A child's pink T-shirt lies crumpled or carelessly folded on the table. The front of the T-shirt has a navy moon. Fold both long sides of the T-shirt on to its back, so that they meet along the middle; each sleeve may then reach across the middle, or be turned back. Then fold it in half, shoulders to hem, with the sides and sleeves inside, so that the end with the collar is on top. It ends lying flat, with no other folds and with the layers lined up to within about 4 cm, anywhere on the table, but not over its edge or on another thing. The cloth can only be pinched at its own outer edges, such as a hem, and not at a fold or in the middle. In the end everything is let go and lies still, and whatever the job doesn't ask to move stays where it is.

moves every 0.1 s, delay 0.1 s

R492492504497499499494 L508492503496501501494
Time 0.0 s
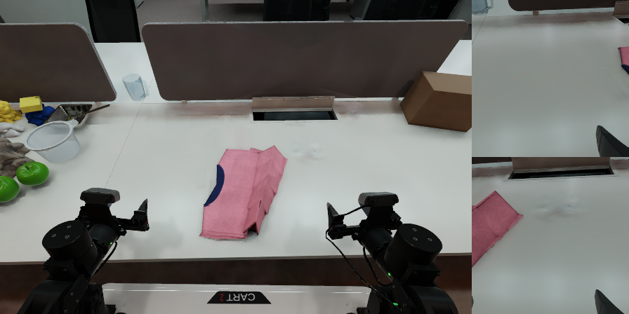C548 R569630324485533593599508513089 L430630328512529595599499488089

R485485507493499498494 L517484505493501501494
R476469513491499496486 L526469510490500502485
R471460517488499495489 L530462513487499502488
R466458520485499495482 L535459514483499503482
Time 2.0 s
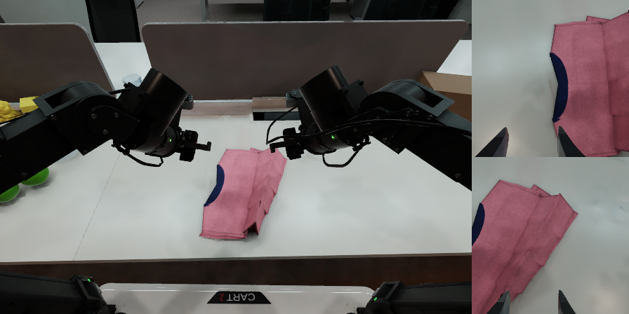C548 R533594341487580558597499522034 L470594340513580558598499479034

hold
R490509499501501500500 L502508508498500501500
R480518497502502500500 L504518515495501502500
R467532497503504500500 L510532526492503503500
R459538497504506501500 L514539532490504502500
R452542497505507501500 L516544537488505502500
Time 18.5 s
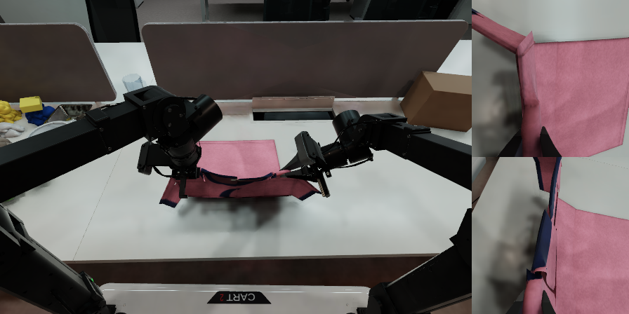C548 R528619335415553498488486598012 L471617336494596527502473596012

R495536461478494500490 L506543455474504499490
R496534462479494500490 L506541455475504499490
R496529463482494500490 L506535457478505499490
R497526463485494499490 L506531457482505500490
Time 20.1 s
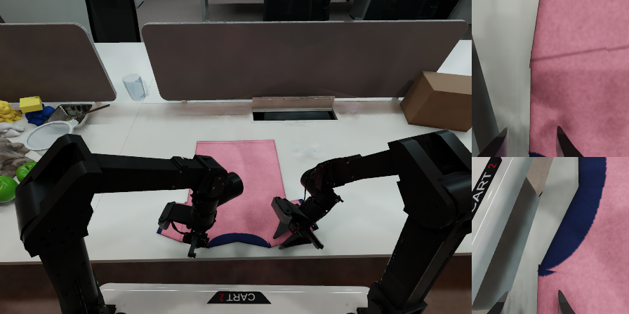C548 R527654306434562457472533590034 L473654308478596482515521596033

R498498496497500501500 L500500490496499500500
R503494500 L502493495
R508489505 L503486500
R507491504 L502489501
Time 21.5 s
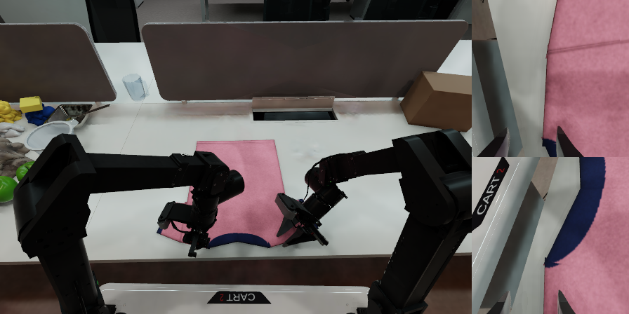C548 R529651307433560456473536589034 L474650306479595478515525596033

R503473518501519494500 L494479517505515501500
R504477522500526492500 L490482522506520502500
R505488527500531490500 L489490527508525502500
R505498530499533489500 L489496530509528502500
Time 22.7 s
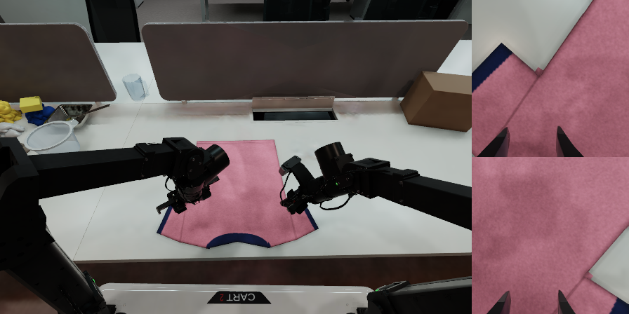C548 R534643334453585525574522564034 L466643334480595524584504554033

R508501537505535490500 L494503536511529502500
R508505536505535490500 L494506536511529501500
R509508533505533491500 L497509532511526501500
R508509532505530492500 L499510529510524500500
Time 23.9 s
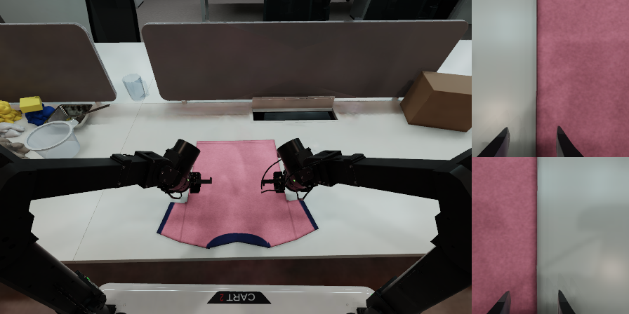C548 R539650352499589546600499503034 L462649351500588547600500500033

R500497505503502500500 L501500503
R500497504 L500500502
R500498502
hold
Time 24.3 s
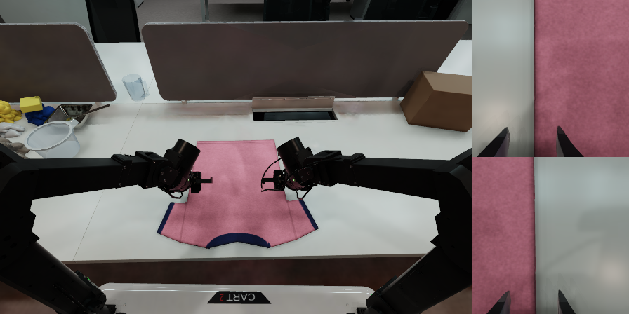C548 R539649353500588548600499501034 L462649352500588548600500500033

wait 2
R497508501 L501508500
R495517500 L502517500
R496521499 L502519500
R499519499 L502515501
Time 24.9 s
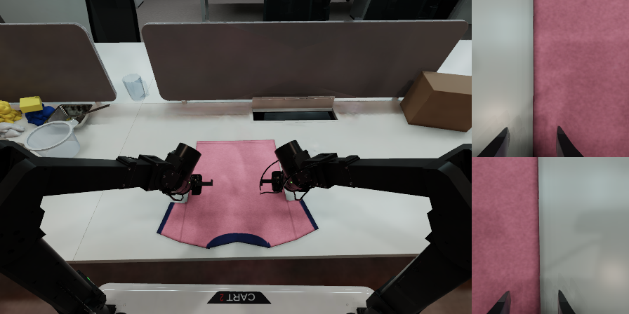C548 R538653353500587549600499501034 L462653352500588548600500500033

R500513500 L502510502
R500510500 L501508501
R501507500500500500489 L500507498499500500490
R502506498499500499489 L498506497498500500490
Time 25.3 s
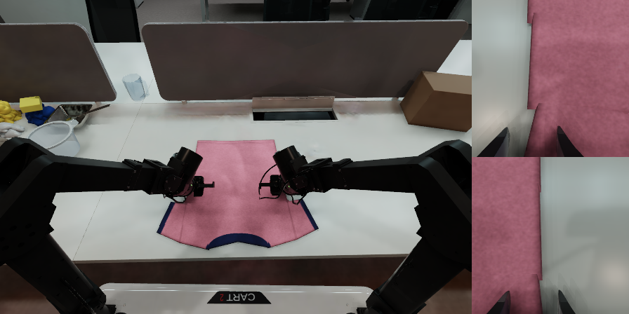C548 R537656354499587550600500501032 L463656353501586551600499500031

R502506496498499499494 L497506496498499501494
R503506496 L495506495498499502500
R503506496 L495506495498499502500
R503506496 L495506495497499502500
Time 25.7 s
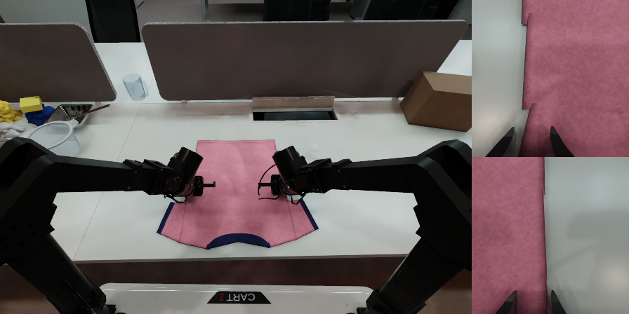C548 R537656354499586550600500502024 L464656353503586551600497499024

R503505496498500499476 L495506495497499502476
R503505496498500499476 L494506495497499502476
R501505496497499499488 L496507494497500502487
R501505496497499500488 L497506495497500501488
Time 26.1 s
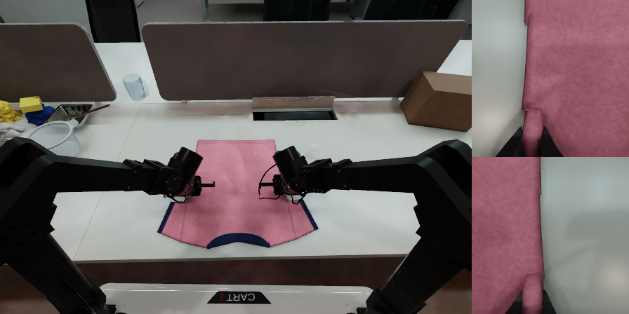C548 R537656355499586551600500501013 L463656354502586551600498499013

R501505495498499500488 L496506495497499501488
R500505495 L497506495497499501490
R500505495 L497506495497500501490
R501505495 L496506495497500501490
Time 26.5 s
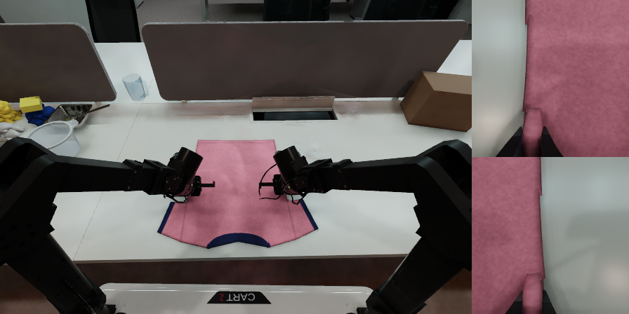C548 R537656355499586551600500502012 L463656354502586551600498500013

R500505495497500499490 L497506495497500501490
R500504495 L497506495497499501490
R501505495 L497506495497499501490
R501505495 L497506495497500501490
R501505495 L497506495497500501490
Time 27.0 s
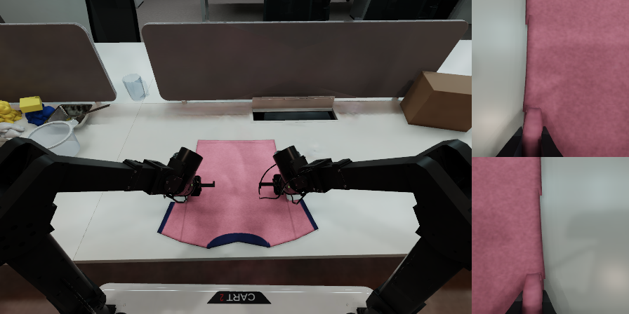C548 R537656355499586551600500502012 L463656354502586551600498500013

R501504495497499505490 L497494495497500502490
R500504495497499510490 L498482495497500502490
R500503495497499515490 L503469495498500503490
R498503494497499517490 L511458500501499504490
R496502494497498519490 L519458500501499506490
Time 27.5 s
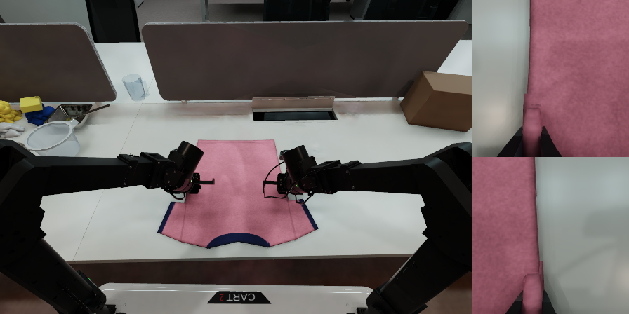C548 R538656355491586551600509501012 L463651352499588548600501499012

R496502494498498519490 L522462499500499507490
R497501494498499518490 L527470499499499507490
R497501495498499518490 L530476499499498507490
R497501495497499518490 L533486498500498507490
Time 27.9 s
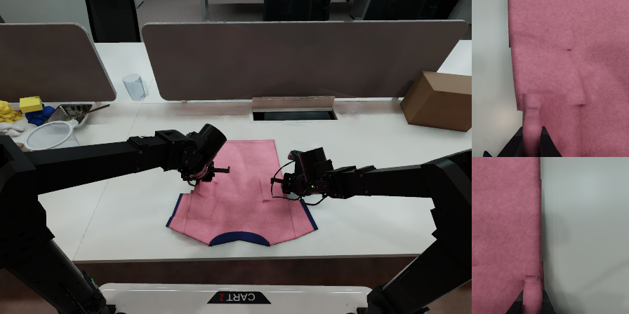C548 R538656355471582550594533502012 L473637353493587549600509499012

R497500496498499518490 L535492498501498507490
R497500496498499516490 L533502499501499506490
R497499497498499514490 L530508500501499505490
R497500497499499508490 L523513500501498503490
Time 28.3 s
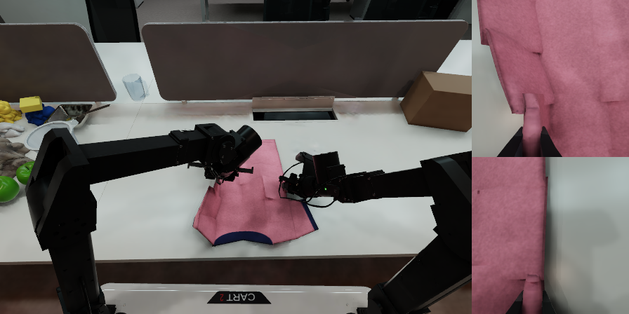C548 R538655354452573549584554501012 L488636353485586548598518498012

R497500498499500504490 L518515501501498502490
R498500499 L511511498499499500523
R498500498 L506509495497500499523
R498501498 L503507494496500499517
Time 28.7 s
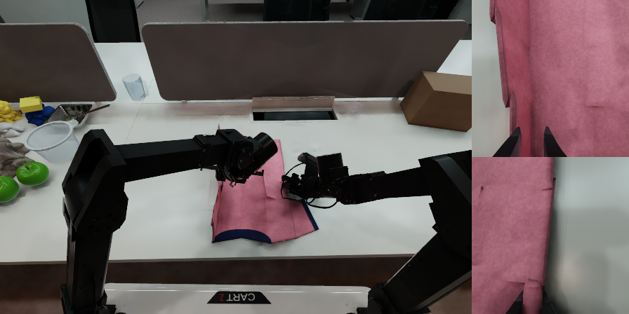C548 R538655354449571549582558500012 L494639354481584550598522500024

R498501498 L502499499
R499500499 L502498499
R499500499 L502497499
L501497499
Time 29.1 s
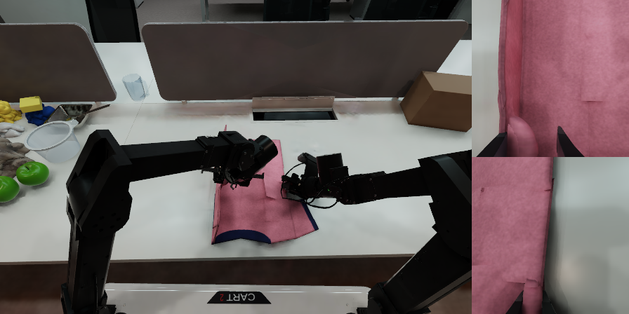C548 R538655354449571549581558500012 L494641353481585548598522500033

R499499499500499494490 L502491496
R499497499500499489490 L503486493
R502495500500500484490 L492479494502507496500
R503493502501501482490 L479476498503514494500
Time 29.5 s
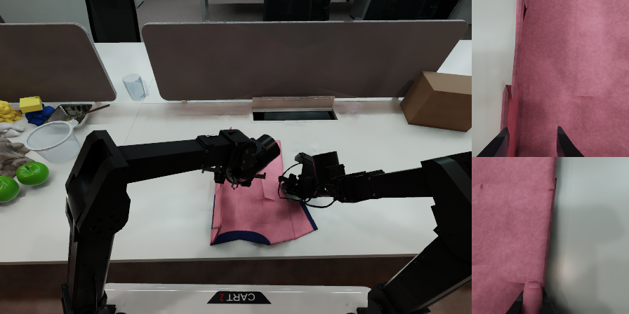C548 R537655353454576547586552500012 L494638351482586548598521498033

R502492502502500482490 L462477495505521491500
R501490504503500482490 L451482487506526490500
R500488505503499482490 L447490477506526491500
R500487505503499482490 L448496473506524491500
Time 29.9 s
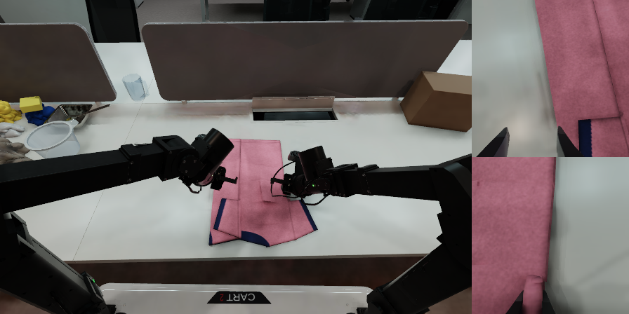C548 R537654352473585546595531500012 L476631345504585553597510476033

R501488505503500482490 L448501470506523492500
R501489504503500482490 L447501469506524492500
R499486504502500482490 L451500470506523493500
R497481504502500482490 L455501470505522494500
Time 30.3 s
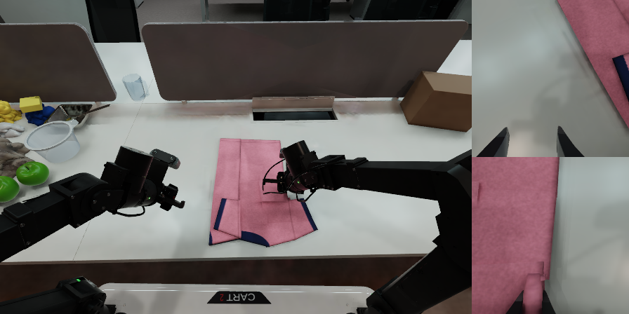C548 R537651352492588547600508501012 L453631333527579555589502454033

R490471504502500482490 L469503475503519495500
R485464503502500482490 L480503480502517496500
R479464502502501483490 L493501489502511498500
R476468501502502483490 L501500495502507499500
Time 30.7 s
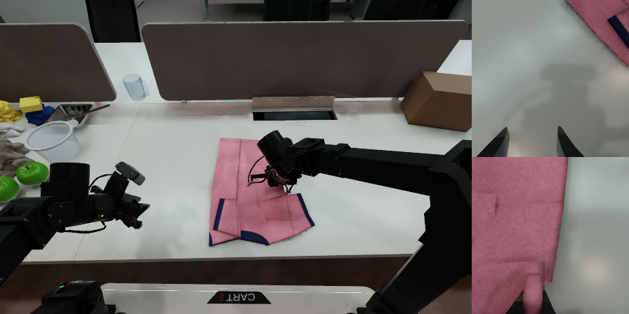C548 R531641353511587547599485504012 L440631324540576551580498440033

R472476500502502484490 L504499499501504499500
R470481500502502485490 L503499500
R469490500502502485490 L502499500
R469496500502502485490 L502498501
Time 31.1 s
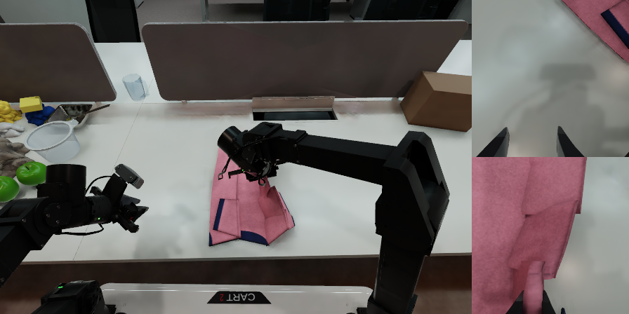C548 R518635353528583547594466504012 L440632323542576550577499437033

R470505501503501486490 L502499501
R472509501503501487490
R477513502503501488490
R482516502503501490490
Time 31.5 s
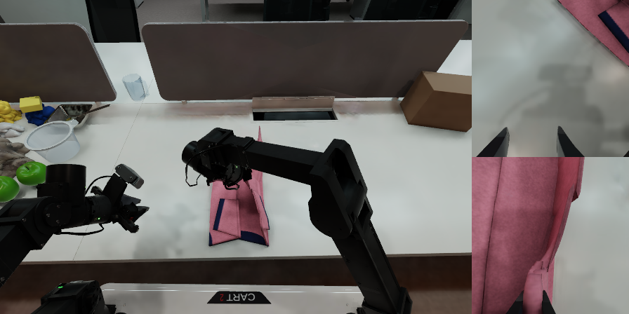C548 R505639353542577547587450504012 L440631323543575550577498436033

R488516502503501492490
R491516503503501494490
R494508502503501498523
R496504500501501501523
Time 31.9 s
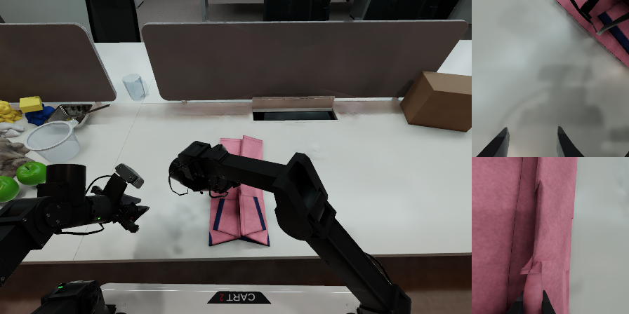C548 R501646353551571549580440503014 L440631324543575550577498436033

R497499500501501502517
R498496502
R498496502
R499496502
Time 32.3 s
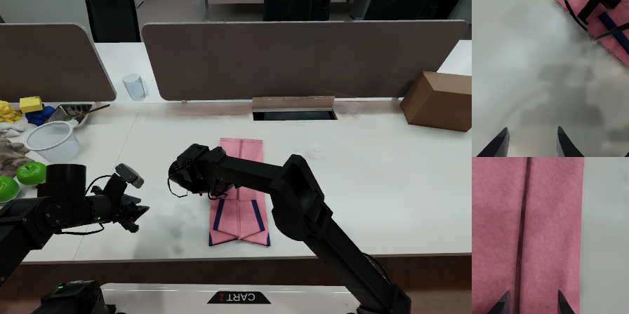C548 R501648353551571548581441502033 L440631324543575550577498436033

R499496501
R496491498
R492486494
R495491494
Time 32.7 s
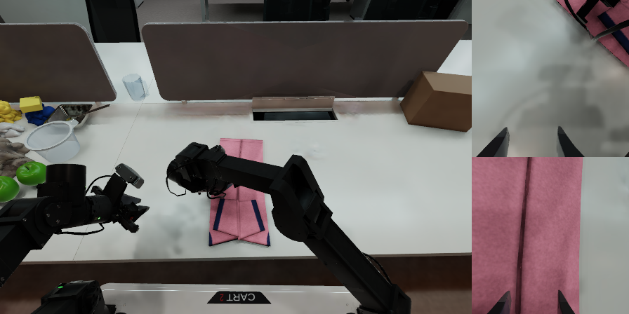C548 R499646353550571549581442502033 L440631324543575550577498436033

R500498497
R502501501
R502501501
hold
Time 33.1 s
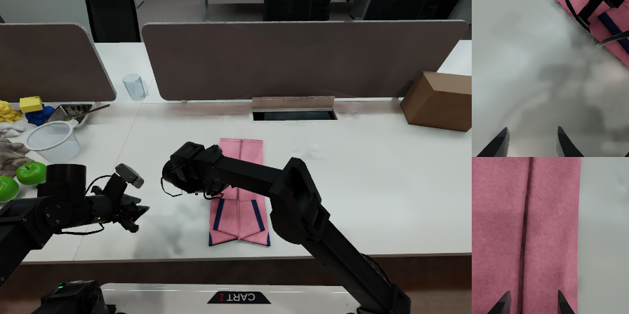C548 R498644351550571549581442502033 L440631324543575550577498436033

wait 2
R504491496499495503500
R506482490499490506500
R504481485499482513500
R503487480498477517500
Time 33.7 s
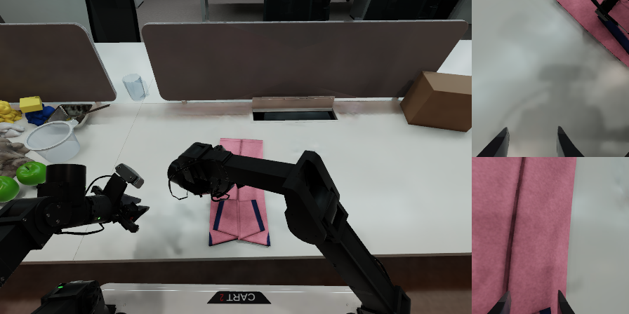C548 R502641348545573552582444509033 L440631324543575550577498436033

R501498476497473519500 L507502498500503499500
R501502476497471520500 L515504495501506498500
R500502476497470520500 L525508491500511496500
R499501476498470520500 L531510489500513496500
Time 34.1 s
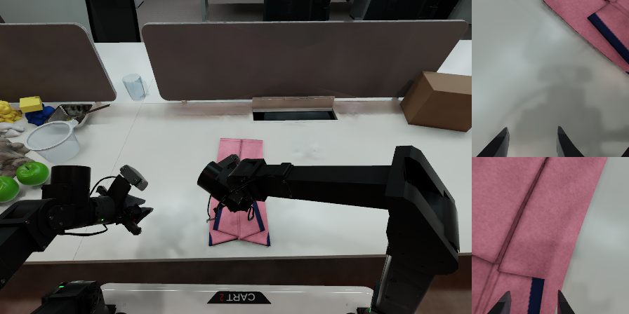C548 R507640337511582557585463537033 L444632322548574548572498431033

R500501475498470520500 L538512487500516495500
R500500474498470520500 L542513486500517494500
R500499474498469521495 L545514485500518493495
R501498473499469521495 L545513486501519493495
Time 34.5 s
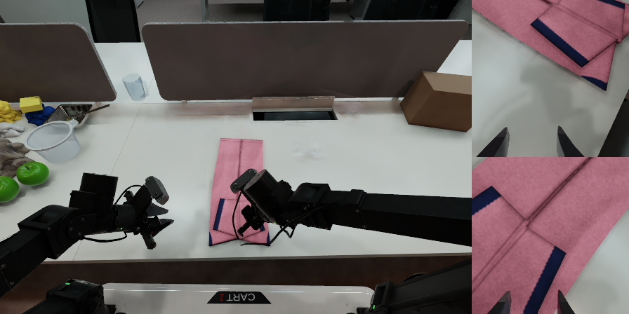C548 R512642327474583550573484566033 L459637317562571535554494416033

R501500471499469521500 L543514487501518493500
R501502470499468521500 L542514488501517493500
R501505471499470519500 L535514490501514494500
R500506473500472518500 L529513492501511495500
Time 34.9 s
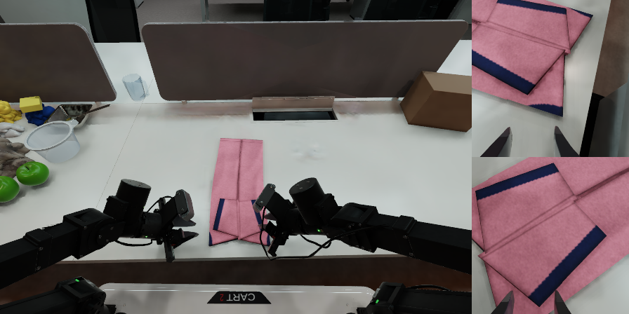C548 R517645316442575531550502587029 L475643311574565518531490406029

R499503479501477515500 L521511494501508496500
R497500484502482513500 L515508496501506497500
R495497491503488509500 L508504498501503498500
R494495495502493506500 L503501499
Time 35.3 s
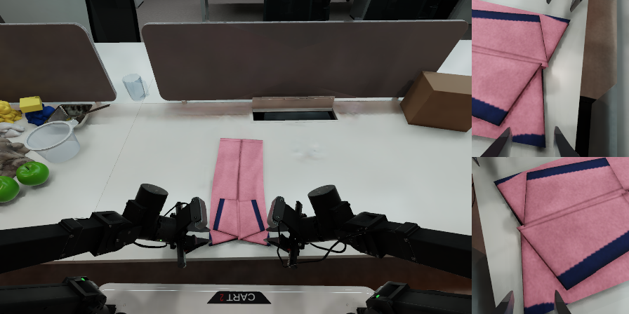C548 R519649310427567516530509595029 L482647309578562510521490403029

R494494498502496504500
R495495498501497504500 L499501499
R495495498501497504500 L499501499
R495495498501497504500 L499501499
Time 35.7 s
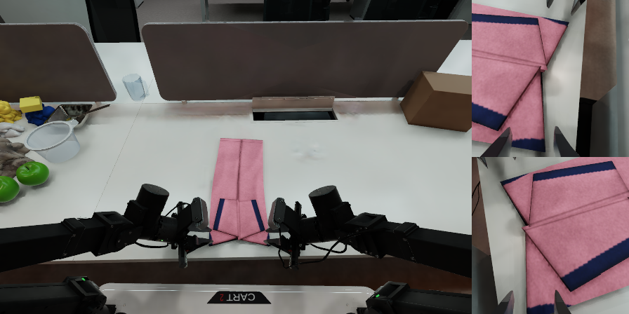C548 R519649309426565515527509596029 L483647309578561510520491402029

R497496498501498503500 L499501499
R498498499
hold
hold
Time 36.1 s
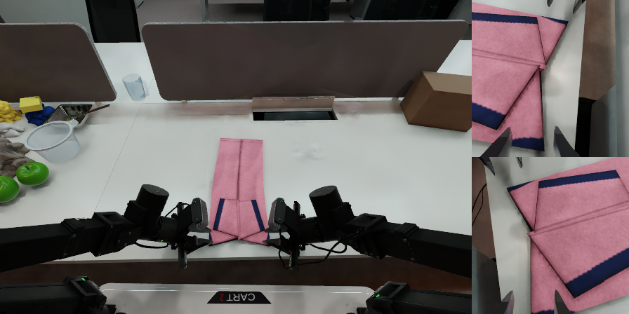C548 R518648309423563513524509597029 L483647308578562510520490402029

hold
hold
R500506499500497500500 L503507499500496500500
R499512499500494500500 L507513498500492500500
R499515499500495500500 L505515502500493501500
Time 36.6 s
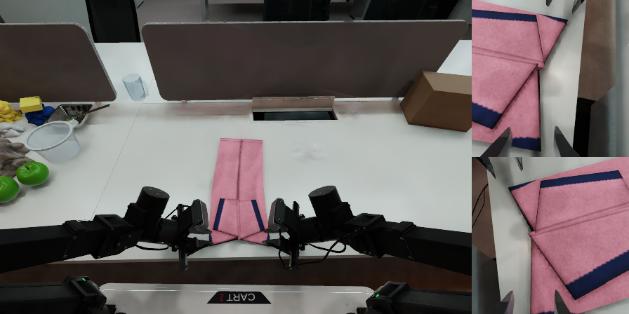C548 R517649308423562511522510597029 L484649307578562511522489403029

R499514500 L503513505501495500500
R500510501 L501510504
R500507501 L501507503
R500503501501500500491 L500503503502499500491
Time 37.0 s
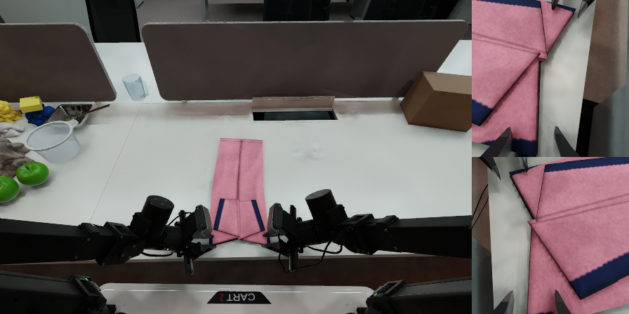C548 R517654308422563509519510598029 L485654307577562514526489404029

R500502501501500500491 L499503502501499501491
R501502500500500499475 L499504501500499501475
R501502500500500499479 L499503501500500501479
R501502500499500499489 L498503500500499502489
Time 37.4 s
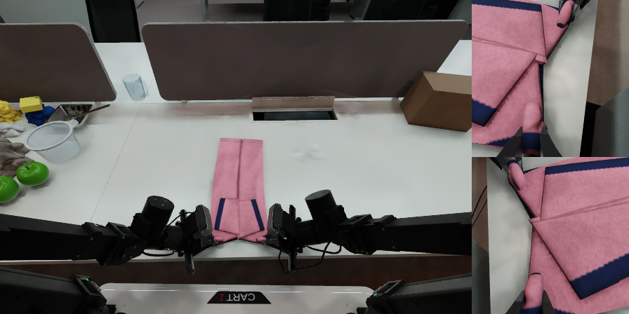C548 R517654308422562509518509598012 L485654308578561515526490404012

R501501500499501499489 L498503500500499502489
R501501500500501499489 L498503500500499502489
L498503500
L498503500
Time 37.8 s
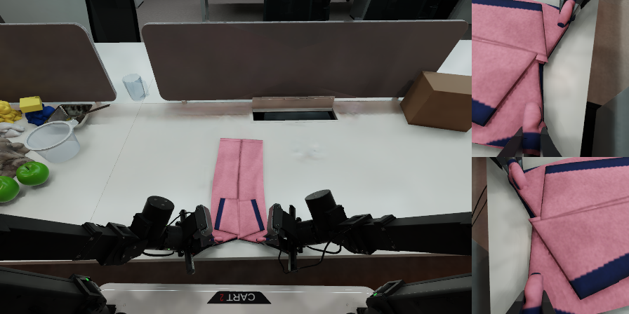C548 R517655308422562509518509598012 L485654308578561515526490404012

L499502500
L499502500
L499502500
L499502500
hold
R500491496502499497490 L499492496502502505490
R500481493505498494490 L498482492504503510490
R499467485508495492490 L498467484507505515490
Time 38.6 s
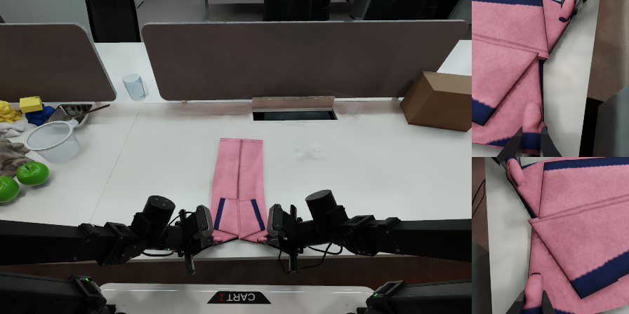C548 R518653308424564511519506598012 L485653307574565516527493404012

R498459480509494490490 L500457480509507516490
R499453473507494491490 L499451474507507514490
R501451469505494493490 L497450470505507510490
R501450466504495494490 L497447467504506507490
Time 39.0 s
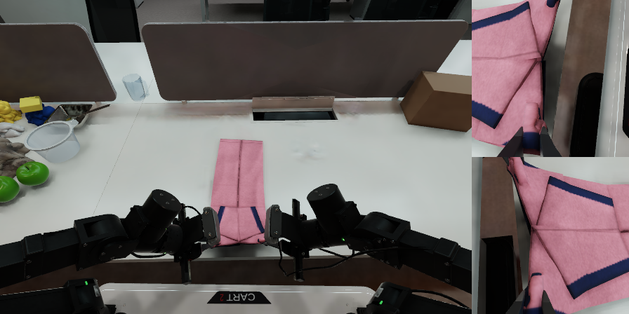C548 R517636301431570515512491599012 L485636299562576518518509402012

R500449465503496495490 L498446467504504505490
R501452466502497497490 L499450467503503503490
R502456466502498498490 L499454467502503502490
R502465483502498498490 L499462485502503501490
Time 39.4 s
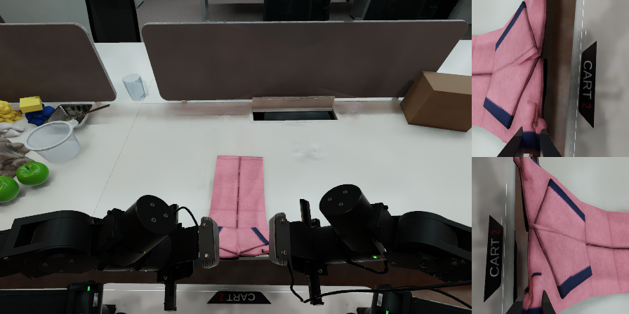C548 R516617288433573516505483599012 L484617286558580518509516402012

R501472502503498498490 L500469503503503500490
R500485528504497499490 L501482529504504501490
R499495546504495499490 L502492547504507501490
R498498545504493500490 L502497546504508500490
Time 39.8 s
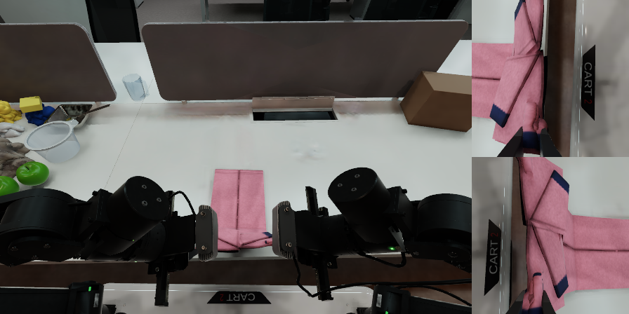C548 R517608293436574518505480598012 L483609291555581519506519402012

R497497537505492500490 L503495539504509499490
R497495520504494501490 L504493521503507498490
R497495506502496502490 L504493507502504497490
R497495499501497502490 L504493500502502496490
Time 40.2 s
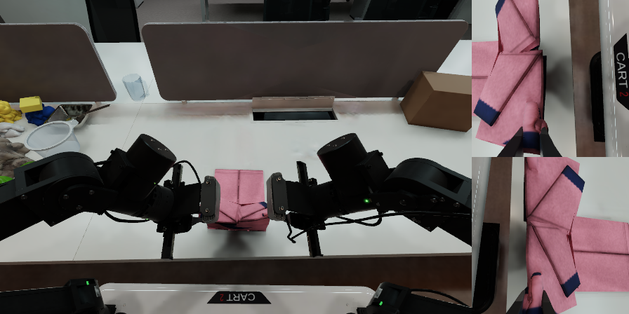C548 R517609305436575518500477597012 L483610304554582518500521402012

R497495499501498502490 L504493501501501496490
R498495499 L504493501501501497490
R498495499 L504494501501501497490
R497496499 L503495501
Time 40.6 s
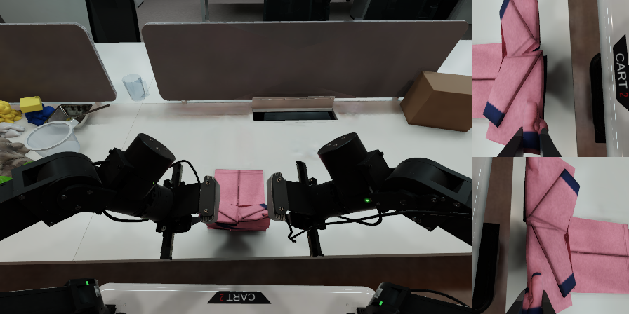C548 R517609305436575517499476597012 L483609304555582518499522402012

R498497499 L503496501
R499498500 L502497500
L502498500
L501498500
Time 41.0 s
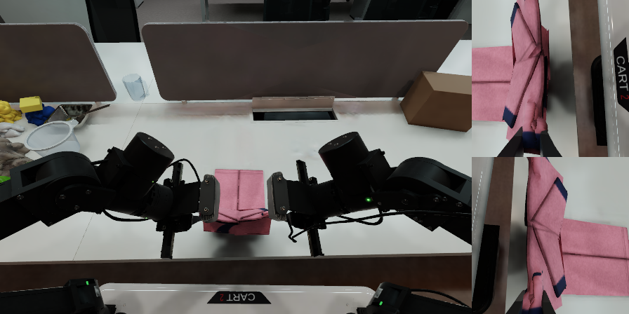C548 R517608305435574517498476597012 L484608304556581518499522403012

hold
hold
hold
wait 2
R499500512496500500490 L500500512496501500490
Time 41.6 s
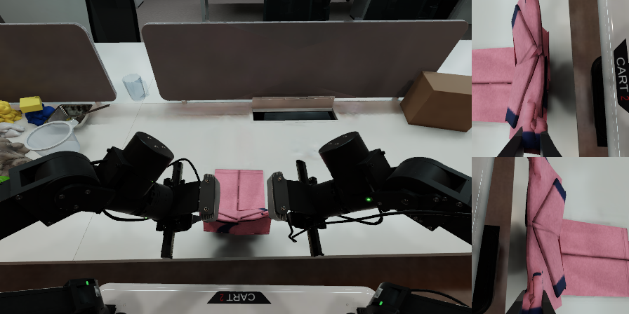C548 R517608305435574517498476597012 L484608304557580518499522403012

R499500524492501500490 L500500525492502500490
R500502536487501500490 L500502538488503500490
R500503541484501500490 L499503544485505500490
R500506544483501500490 L499506547483505500490
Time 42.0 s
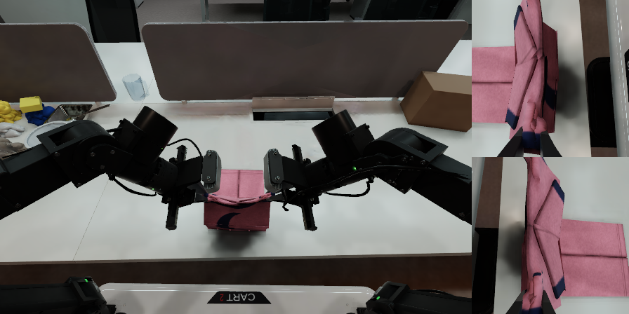C548 R516608317435575511501487599012 L484607317557581509500512401012

R500508544482500500490 L499508546482505500490
R501513543481499501490 L500514543481504500490
R502518541480499501490 L500518541480503500490
R502526537480499501490 L500526537480502500490
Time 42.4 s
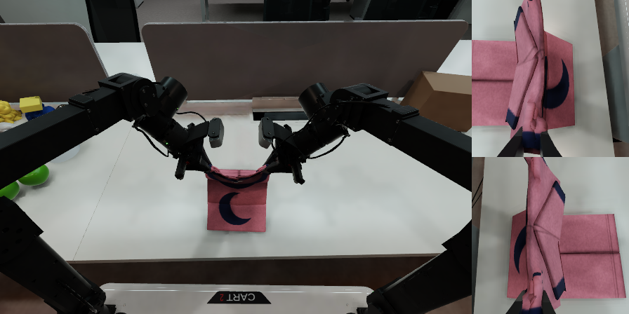C548 R516611337435576496504509600012 L484611338557582490497490401012

R501531533480498501490 L500531533479501500490
R501534528480499501490 L500534527482502500490
R501535523480499502490 L500535523484502499490
R501533518483499502490 L501532519489502499490
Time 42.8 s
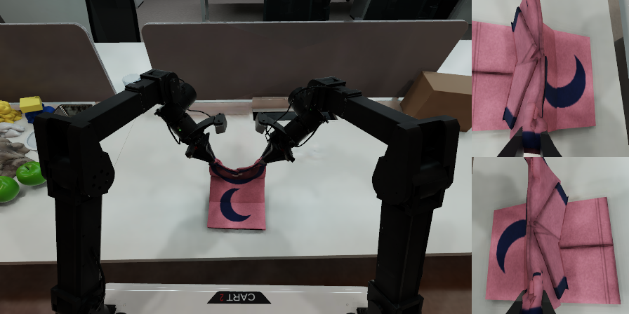C548 R516622352434573480503529596012 L484623352556579474497471404012

R501531515485499501490 L500531516492502499490
R500525513491498501490 L501526513497504498490
R500522511495498502490 L500523513499505496490
R500511504498498502490 L500512506499504497490
